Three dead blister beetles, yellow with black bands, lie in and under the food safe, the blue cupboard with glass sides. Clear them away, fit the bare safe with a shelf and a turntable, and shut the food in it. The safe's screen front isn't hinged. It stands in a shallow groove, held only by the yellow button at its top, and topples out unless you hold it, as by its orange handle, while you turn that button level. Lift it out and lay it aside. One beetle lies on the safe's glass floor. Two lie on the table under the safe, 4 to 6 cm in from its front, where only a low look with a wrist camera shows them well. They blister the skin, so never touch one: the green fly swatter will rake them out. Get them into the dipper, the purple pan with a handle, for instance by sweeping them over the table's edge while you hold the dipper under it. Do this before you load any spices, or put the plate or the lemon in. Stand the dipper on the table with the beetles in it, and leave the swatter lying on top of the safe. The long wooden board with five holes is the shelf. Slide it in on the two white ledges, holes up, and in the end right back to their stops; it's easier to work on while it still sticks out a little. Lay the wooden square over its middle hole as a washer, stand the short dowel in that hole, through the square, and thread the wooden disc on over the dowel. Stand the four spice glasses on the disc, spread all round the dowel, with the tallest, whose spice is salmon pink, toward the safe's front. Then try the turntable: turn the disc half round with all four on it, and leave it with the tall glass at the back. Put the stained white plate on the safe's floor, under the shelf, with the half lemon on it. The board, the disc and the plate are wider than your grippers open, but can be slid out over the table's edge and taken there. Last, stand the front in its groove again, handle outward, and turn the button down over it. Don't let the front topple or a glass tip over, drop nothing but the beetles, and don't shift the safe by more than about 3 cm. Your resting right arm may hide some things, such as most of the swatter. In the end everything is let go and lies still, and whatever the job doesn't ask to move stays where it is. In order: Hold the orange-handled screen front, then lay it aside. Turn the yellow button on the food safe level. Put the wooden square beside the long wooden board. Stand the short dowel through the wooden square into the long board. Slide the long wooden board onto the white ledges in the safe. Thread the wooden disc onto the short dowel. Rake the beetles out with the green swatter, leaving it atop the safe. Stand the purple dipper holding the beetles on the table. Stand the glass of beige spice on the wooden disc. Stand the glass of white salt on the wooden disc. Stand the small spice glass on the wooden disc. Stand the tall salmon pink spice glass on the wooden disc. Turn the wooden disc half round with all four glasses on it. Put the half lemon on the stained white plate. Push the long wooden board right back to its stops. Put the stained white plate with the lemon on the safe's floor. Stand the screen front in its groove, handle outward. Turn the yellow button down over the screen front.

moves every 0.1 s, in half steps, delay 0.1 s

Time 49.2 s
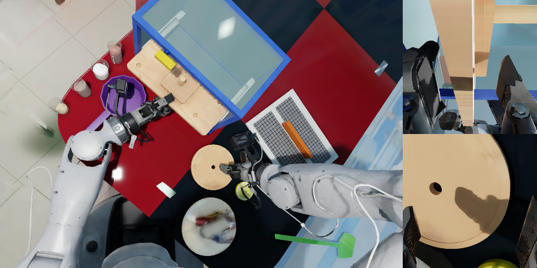C576 R569699247471592525592520533080e596562233 L521681297583501555501400500042e449657186

L498508496
L498508496
L498506498
L500506498
L500506498
L498506498
L498506498
L498506498
L498506498
L498506498
L498506498
hold
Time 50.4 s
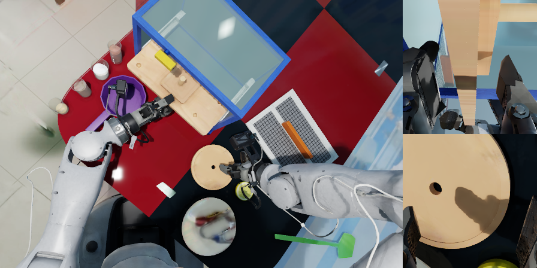C576 R569699247471592525592520533080e596562233 L522681296583501555501400501042e449657186

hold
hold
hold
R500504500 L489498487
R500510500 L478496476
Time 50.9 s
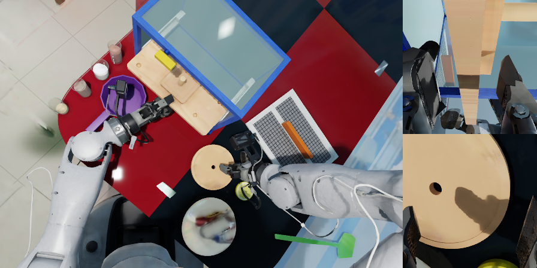C576 R570700247471593525592520533080e596562233 L521682296584502555502400501042e449657185

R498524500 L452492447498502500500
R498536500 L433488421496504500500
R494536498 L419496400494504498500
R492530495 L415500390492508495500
